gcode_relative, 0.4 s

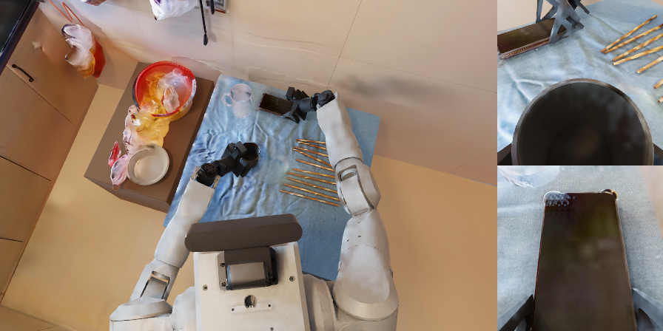R 757 -224 24, 30 65 -69, 90 -43 -1, 81. L 537 -38 96, 46 -75 -48, -85 -53 1, 78. Camera 78 -6 1330, 32 -2 -95, -10 -99 -1

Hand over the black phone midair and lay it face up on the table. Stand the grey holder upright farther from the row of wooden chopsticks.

T1 G91 G1 X-2.1 Y0.2 Z-2.2 A0.0 B0.0 C0.0 S39.7
T2 G91 G1 X0.3 Y-0.1 Z0.6 A0.0 B0.0 C0.0 S38.0
